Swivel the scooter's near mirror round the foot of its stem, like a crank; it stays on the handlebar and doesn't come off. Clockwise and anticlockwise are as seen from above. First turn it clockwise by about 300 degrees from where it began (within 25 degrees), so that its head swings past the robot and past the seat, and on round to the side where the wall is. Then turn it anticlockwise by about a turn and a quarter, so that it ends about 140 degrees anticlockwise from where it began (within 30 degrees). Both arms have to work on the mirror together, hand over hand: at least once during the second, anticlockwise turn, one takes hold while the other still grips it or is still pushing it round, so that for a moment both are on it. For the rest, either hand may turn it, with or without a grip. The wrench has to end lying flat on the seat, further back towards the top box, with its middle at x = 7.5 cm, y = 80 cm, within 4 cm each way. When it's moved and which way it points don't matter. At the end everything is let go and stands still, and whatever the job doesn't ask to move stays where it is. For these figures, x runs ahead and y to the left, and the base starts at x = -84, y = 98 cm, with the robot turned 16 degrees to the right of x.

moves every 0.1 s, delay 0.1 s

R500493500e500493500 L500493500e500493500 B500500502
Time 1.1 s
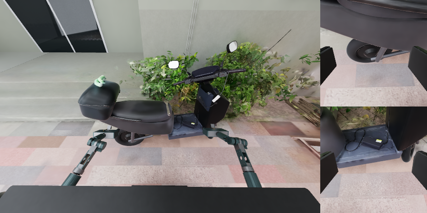C544 R605689376501567574600501498080e607645236 L401694374501570572600500498080e393645236 E500545

R498487498e500486499 L498487500e499486500
R498484498e499483499 L498483500e499483500
R499483499e499483499 L499483500e500483500
R499483498e500482499 L499483500e500482500
R499483499e500482499 L499482500e499482500
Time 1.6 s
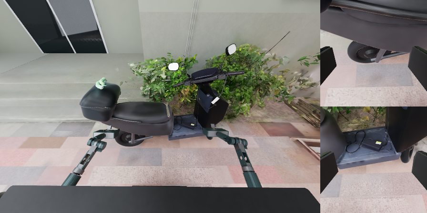C544 R605690376501567574600501498080e607646237 L401694374501570572600500498080e393646236 E500545

R499483499e500482499 L499482500e499482500
R499483499e500482499 L499483500e500482500
R499483499e499482499 L499483500e500482500
R499483498e499483499 L499483500e499483500
R499483498e500483499 L499483500e499483500
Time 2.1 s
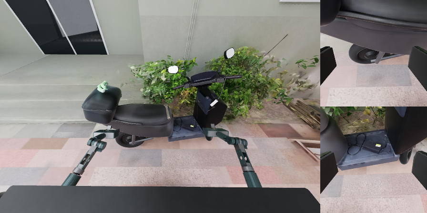C544 R605690376501567574600501498080e607646237 L401694374501570572600500498080e393646236 E500545

R499483499e500482499 L499483500e500482500
R499483499e500482499 L499482500e500482500
R499483499e500482499 L499482500e499482500
R499483499e499483499 L499483500e499483500
R499490498e499490499 L499491499e500490500
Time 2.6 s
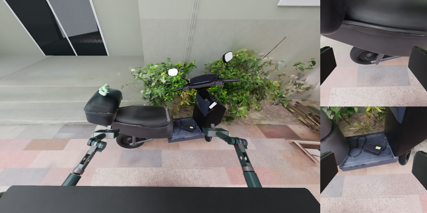C544 R605689376501567574600501498080e607646237 L401694374501570572600500498080e393647236 E500545

R498497498e500497499 L499497500e500497500
Re500499499 Le500499500
Re500500499 Le499499500
Re500500500 Le499499500
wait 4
R498496504e502499503
R493485513502497501500e508498511
R485470524504494502500e516496520
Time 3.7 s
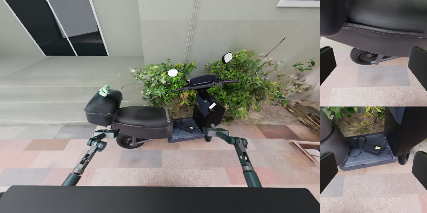C544 R604687378499567575600502499080e610645240 L401693374501569572600500498080e393646236 E500545

R479456532505492503500e523493530
R473442537507489503500e530488539
R471432538507487502500e537482545
R471426535506485501500e542474551
R475423528505484499500e545465552
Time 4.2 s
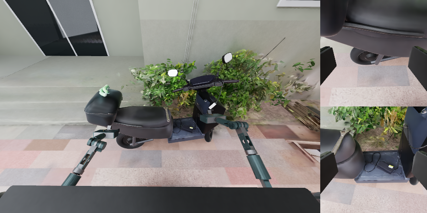C544 R589656397478558579597507522080e626636259 L401693374501569572600500498080e393646236 E500545

R481419521504485497500e547456551
R489422513503486495500e550446547
R500427505501488494500e549438539
R511429496498489493500e549431531
R521434489497492493500e546428519
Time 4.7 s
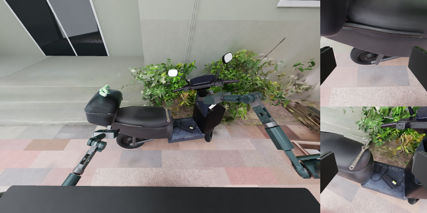C544 R583620401463558573589501545080e649612279 L401693374501569572600500498080e393646236 E500545

R531438484496496493500e544427506
R539442478495498494500e540429495
R543447472494500495500e536434484
R548449469494503496500e532439475
R546454467495504498500e526449469
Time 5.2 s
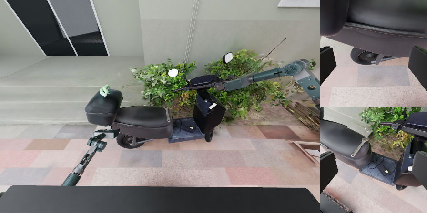C544 R600589388465569563586497551080e670576279 L401693374501569572600500498080e393646236 E500545

R544458465495505500500e522457465
R538464466495505501500e517466465
R531471470496505502500e513475469
R525477475498504503500e510483472
R518484480498503502500e507489478
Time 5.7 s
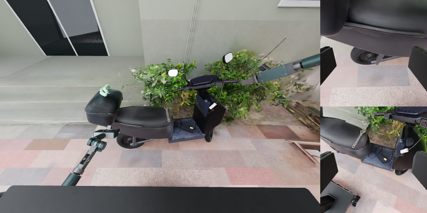C544 R619570370468574559590504544080e680557263 L401693374501569572600500498080e393646236 E500545

R510491489e503494489
R504496497e501498496
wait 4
B504497501
B507493502
B511490502
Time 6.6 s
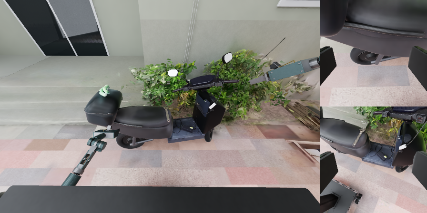C544 R623567366469575559591505542080e681554258 L401693374501569572600500498080e393646236 E500545

B513487503
B514487502
B514487503
B515487503
B515487503
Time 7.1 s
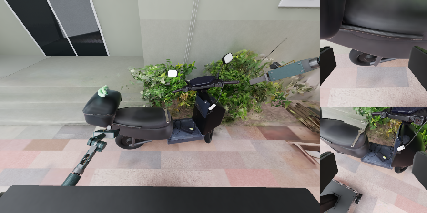C544 R623567366469575559591505542080e681554258 L401693374501569572600500498080e393646236 E500545

B515487503
B514486503
B514486503
B514486503
B514487503
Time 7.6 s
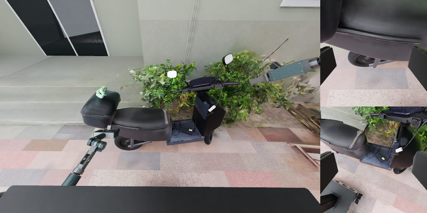C544 R623567366469575559591505542080e681554258 L401693374501569572600500498080e393646236 E500545

B515487502
B515487502
B515487503
B514487503
B514487503
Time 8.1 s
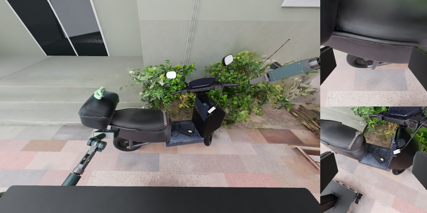C544 R623567366469575559591505542080e681554258 L401693374501569572600500498080e393646236 E500545

B514487503
B514486503
B515486503
B515486503
B515487502
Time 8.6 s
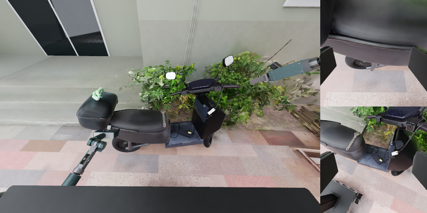C544 R623567366469575559591505542080e681554258 L401693374501569572600500498080e393646236 E500545

B514487502
B514487503
B514487503
B514487503
B515487503
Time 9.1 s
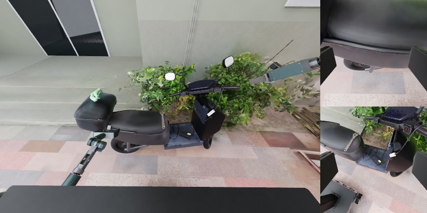C544 R623567366469575559591505542080e681554258 L401693374501569572600500498080e393646236 E500545

B515486503
B515486503
B514486503
B514487502
B514487502
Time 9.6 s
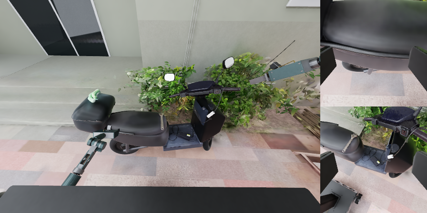C544 R623567366469575559591505542080e681554258 L401693374501569572600500498080e393646236 E500545

B514487503
B514487503
B515486503
B515486503
B515486503
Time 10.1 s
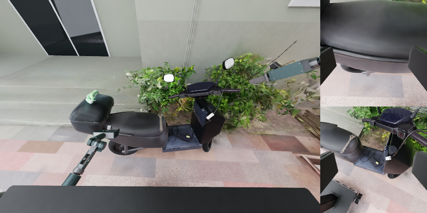C544 R623567366469575559591505542080e681554258 L401693374501569572600500498080e393646236 E500545

B515487503
B514487503
B514487502
B514487503
B514487503
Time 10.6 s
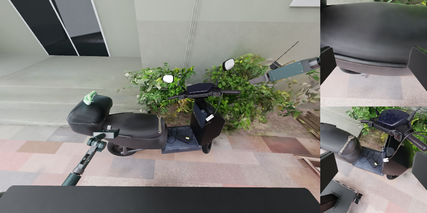C544 R623567366469575559591505542080e681554258 L401693374501569572600500498080e393646236 E500545

B514487503
B514486503
B514486502
B515486502
B515487503
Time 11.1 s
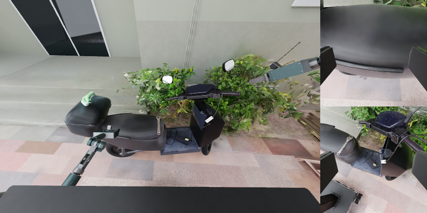C544 R623567366469575559591505542080e681554258 L401693374501569572600500498080e393646236 E500545

B515487503
B514487503
B514487503
B514486503
B514486503
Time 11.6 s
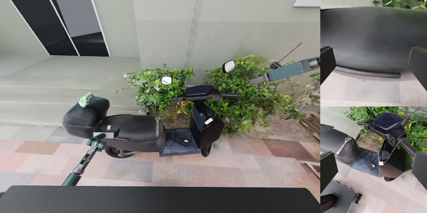C544 R623567366469575559591505542080e681554258 L401693374501569572600500498080e393646236 E500545

B515486503
B515487503
B515487503
B514487502
B514487502
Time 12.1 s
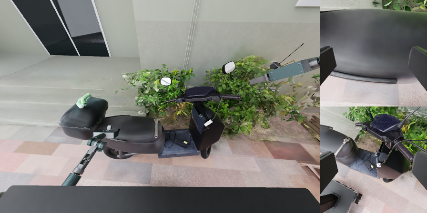C544 R623567366469575559591505542080e681554258 L401693374501569572600500498080e393646236 E500545

B514487503
B514487503
B514486503
B514486503
B515486503
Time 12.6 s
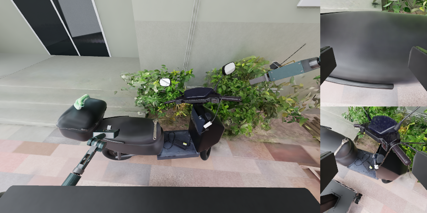C544 R623567366469575559591505542080e681554258 L401693374501569572600500498080e393646236 E500545

B515487503
B515487503
B514487503
B514487502
B514486502
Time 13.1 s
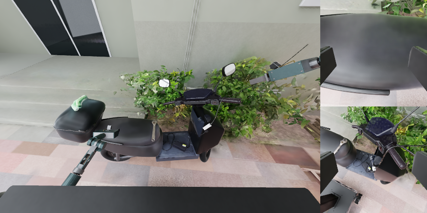C544 R623567366469575558591505542080e681554258 L401693374501569572600500498080e393646236 E500545

B514486503
B515486503
B515487503
B515487503
B514487503
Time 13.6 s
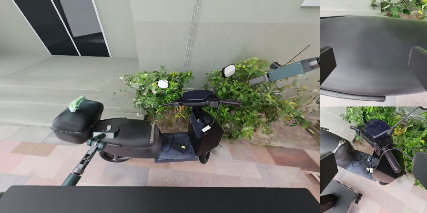C544 R623567366469575558591505542080e681554258 L401693374501569572600500498080e393646236 E500545

B514487503
B514486503
B514486503
B514486502
B514486502
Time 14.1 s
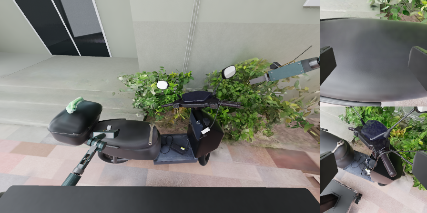C544 R623567366469575558591505542080e681554258 L401693374501569572600500498080e393646236 E500545

B515487503
B515487503
B515487503
B514487503
B514487503
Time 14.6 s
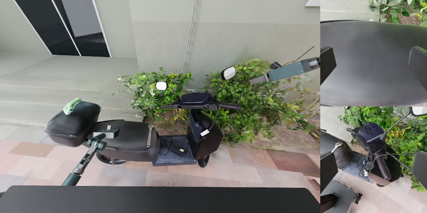C544 R623567366469575558591505542080e681554258 L401693374501569572600500498080e393646236 E500545

B514487503
B514486503
B514486502
B514486502
B514486503
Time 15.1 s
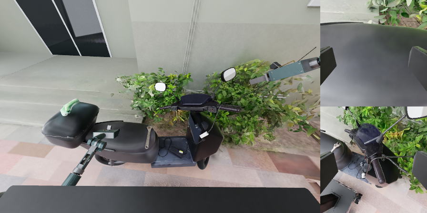C544 R623567366469575558591505542080e681554258 L401693374501569572600500498080e393646236 E500545

B515487503
B515487503
B515487503
B514487503
B514486503
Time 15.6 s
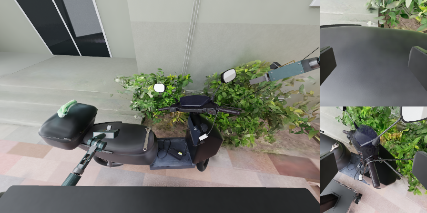C544 R623567366469575558591505542080e681554258 L401693374501569572600500498080e393646236 E500545

B514486503
B514486503
B515487502
B515487502
B514487503
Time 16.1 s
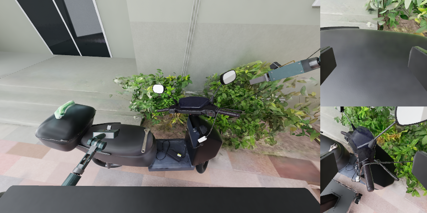C544 R623567366469575558591505542080e681554258 L401693374501569572600500498080e393646236 E500545

B514486503
B514486503
B514486503
B515487503
B514487503
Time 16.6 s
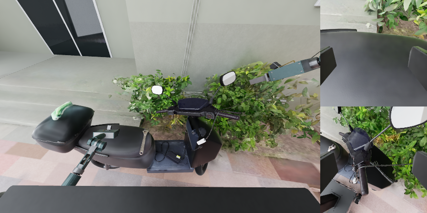C544 R623567366469575558591505542080e681554258 L401693374501569572600500498080e393646236 E500545

B514487503
B514487503
B514486502
B515486502
B515486503
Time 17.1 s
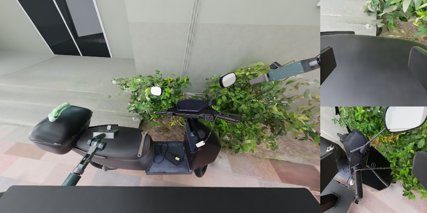C544 R623567366469575558591505542080e681554258 L401693374501569572600500498080e393646236 E500545

B515486503
B514487503
B514487503
B514487503
B514487503
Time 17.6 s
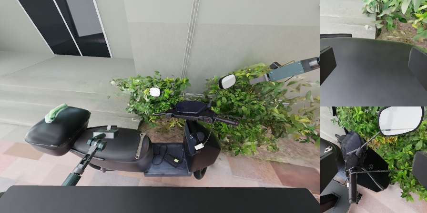C544 R623567366469575558591505542080e681554258 L401693374501569572600500498080e393646236 E500545

B514486503
B514486503
B515486503
B515487502
B515487502
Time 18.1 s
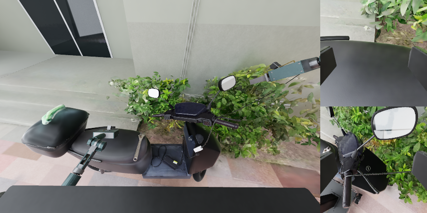C544 R623567366469575558591505542080e681554258 L401693374501569572600500498080e393646236 E500545

B514487503
B514486503
B514486503
B514486503
B514487503
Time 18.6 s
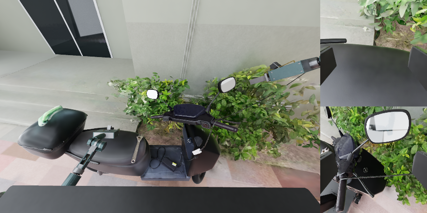C544 R623567366469575558591505542080e681554258 L401693374501569572600500498080e393646236 E500545

B514487503
B514487502
B515486503
B511490502
B507493501
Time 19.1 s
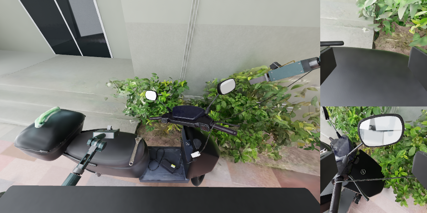C544 R623567366469575558591505542080e681554257 L401693374501569572600500498080e393646236 E500545

B504496501
hold
hold
hold
hold
L507500496498500500476
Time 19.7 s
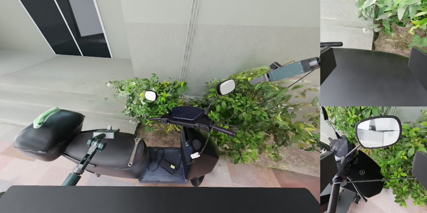C544 R623567366469575558591505542080e681554258 L401693374501569572600500498080e394646236 E500545

L514501493496501500476
L528502487492501501492
L539503481488501501500
L546503480488502500500
L546504480487502501500
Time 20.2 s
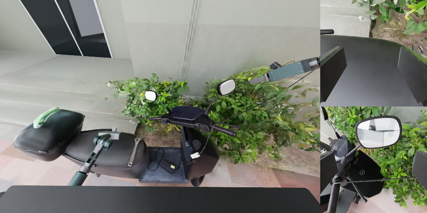C544 R623567366469575558591505542080e681554258 L413696366500580560600502497057e400647238 E500545

L546508480486502501500e509499518
L546510482487502500500e504499521
L544516483487503501500
L543521484487502501500
L535528489487501501500e505495530
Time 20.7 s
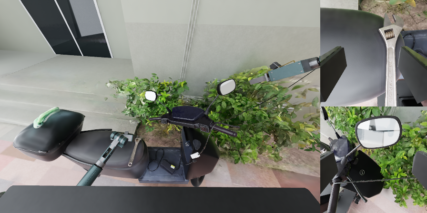C544 R623567366469575558591505542080e681554258 L437703355500593537600503492057e408646248 E500545

L529534493487502501500e497493537
L515528500491502502500
L507521503493501501500
L503512501496501500500e491496517
L500502501e485498512
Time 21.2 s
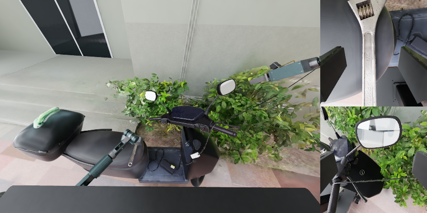C544 R623567366469575559591505542080e681554258 L448717352499598519599503489057e411643261 E500545

hold
hold
hold
hold
L499506501500500501493
L497511501500499501493
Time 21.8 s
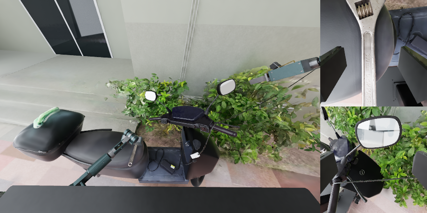C544 R623567366469575559591505542080e681554258 L448718353499598519599503489055e407643263 E500545

L495521501
L494530503e488497510
L495528503e488496513
L495522503
L498514502500500500460
